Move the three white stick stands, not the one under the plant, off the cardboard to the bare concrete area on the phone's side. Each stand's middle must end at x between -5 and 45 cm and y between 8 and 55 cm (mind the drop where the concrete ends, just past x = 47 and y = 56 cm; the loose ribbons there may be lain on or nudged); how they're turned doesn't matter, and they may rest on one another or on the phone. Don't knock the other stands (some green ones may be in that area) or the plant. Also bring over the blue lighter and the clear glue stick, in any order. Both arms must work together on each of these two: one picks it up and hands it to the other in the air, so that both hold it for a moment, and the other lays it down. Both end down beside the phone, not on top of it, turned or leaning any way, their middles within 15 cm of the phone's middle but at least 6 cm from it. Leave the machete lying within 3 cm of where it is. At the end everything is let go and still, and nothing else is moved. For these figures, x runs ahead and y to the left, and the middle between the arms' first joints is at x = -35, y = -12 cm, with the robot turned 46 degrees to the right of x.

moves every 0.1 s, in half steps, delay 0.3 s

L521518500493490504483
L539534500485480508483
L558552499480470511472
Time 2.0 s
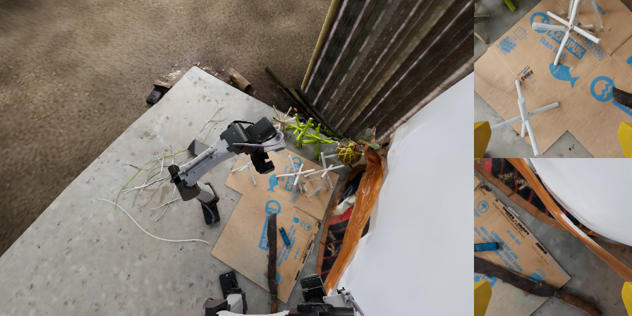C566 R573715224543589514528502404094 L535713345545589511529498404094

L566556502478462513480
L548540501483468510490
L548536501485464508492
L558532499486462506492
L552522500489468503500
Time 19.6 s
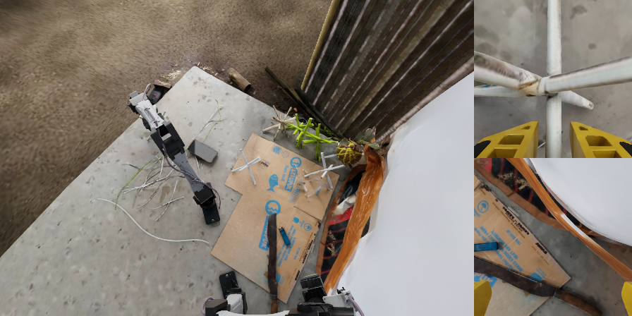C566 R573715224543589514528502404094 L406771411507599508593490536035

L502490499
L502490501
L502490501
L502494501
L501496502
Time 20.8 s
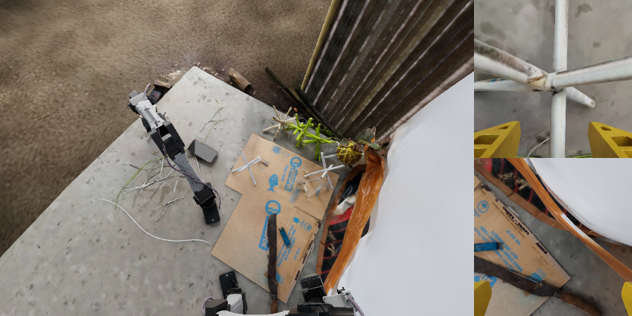C566 R573715224543589514528502404094 L406769410506600507593492537049

L541406495516506509500
L563448490513508506500
L577486486506508500500
L587508485501508496500
L588514483500508494500
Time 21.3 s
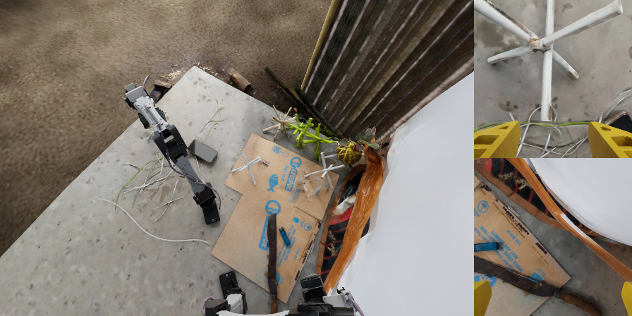C566 R573715224543589514528502404094 L410750406501599513593494536049

L586512482502508494500
L584506482504508495500
L585504478504508495500
L583506477502508494500
L582508473502508494500
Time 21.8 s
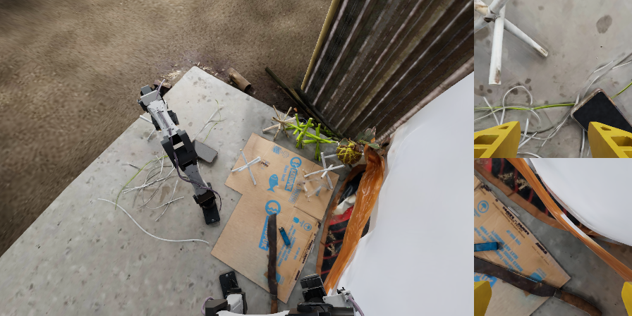C566 R573715224543589514528502404094 L426748401501599516595494529049

L581508468504508495500
L577508467502508494500
L579506468502510492500
L581508470502510492500
L581512470502510492500
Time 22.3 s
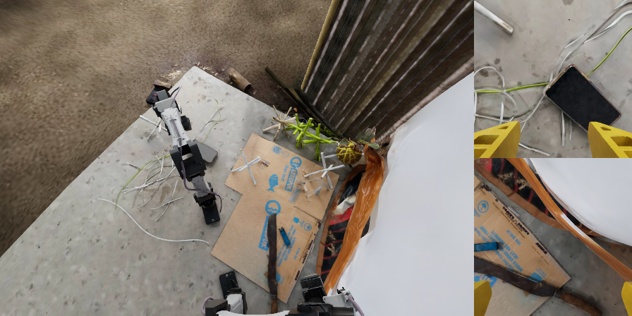C566 R573715224543589514528502404094 L442746393502598518597494523049

L584508475502514492500
L587508478500518492500
L584508482498518493500
L587510485498520493500
L589510485496522493500
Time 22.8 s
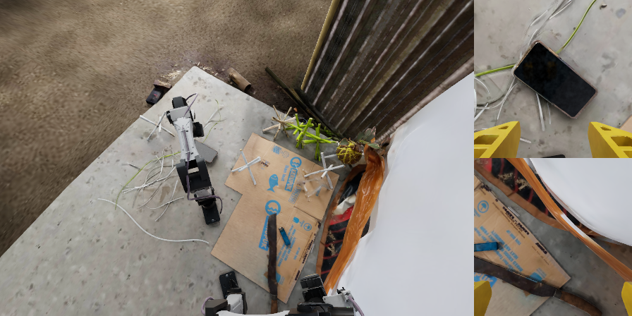C566 R573715224543589514528502404094 L458745386504598521599493514049

L587508487496524493500
L587508487496524493500
L590508483494526492500
L588510483493526494500
L587508478493526494500
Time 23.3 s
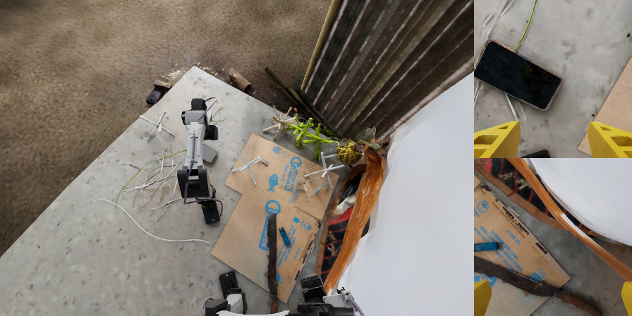C566 R573715224543589514528502404094 L475743383509597523600491496049

L586506474495526495500
L583504471496524493500
L574506456495524495500
L567510444493524494500
L561514438493524496500
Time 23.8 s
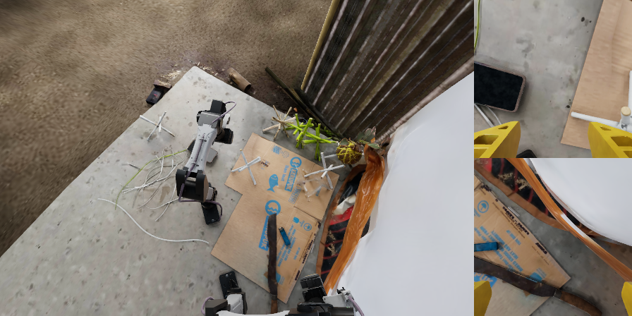C566 R573715224543589514528502404094 L492741379516597521597489476049

L551514429491524495500
L541516426491522495500
L534516429491520495500
L527514447492514498500
L520516456490512497500
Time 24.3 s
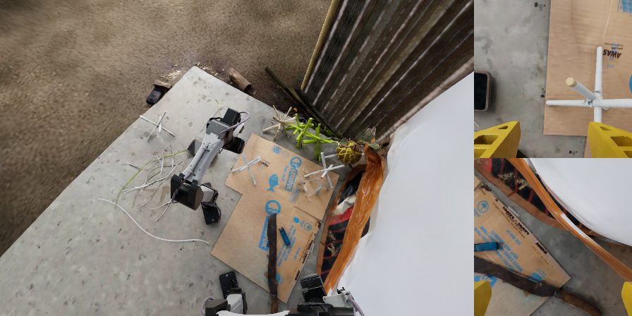C566 R573715224543589514528502404094 L504740367522596519590487459049

L515518461490510499500
L513518460490510499500
L513516466492510500500
L512516472491508502500
L511518474491506502500
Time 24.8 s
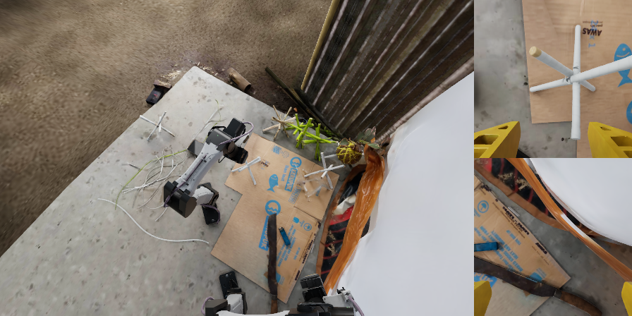C566 R573715224543589514528502404094 L508740357526595516585485450049

L511518476491506502500
L508518477491506502500
L508516477491506502500
L507516483491506502500
L508516488491504504500
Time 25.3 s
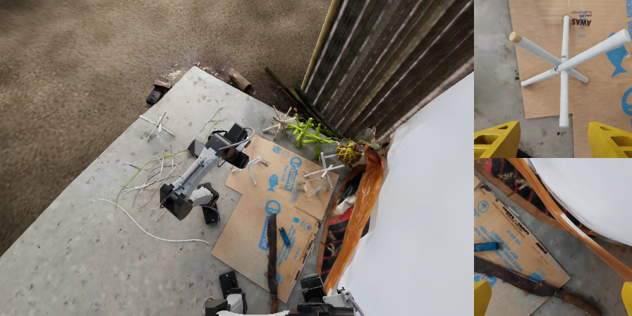C566 R573715224543589514528502404094 L509740352528595515583484446049

L507518491491502504500
L508518494491502504500
L507518496491502504500
L507518496493502504500
L507516496493502502500
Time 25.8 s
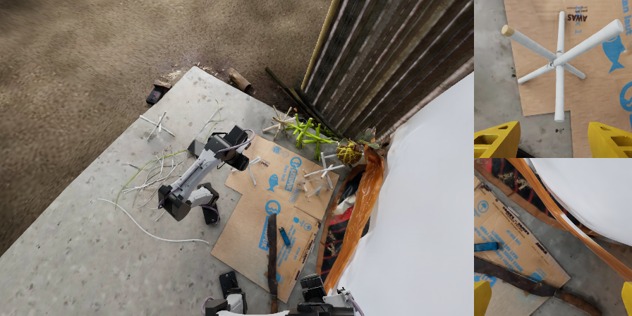C566 R573715224543589514528502404094 L509740350528595515582484445049

L505512497493502502500
L504504501
hold
hold
hold
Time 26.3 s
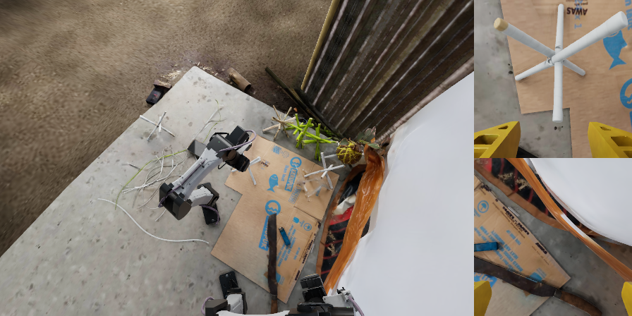C566 R573715224543589514528502404094 L509742349527596511582483445049

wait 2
L510526503
L517554505
L511552499
L508560494
L516566500
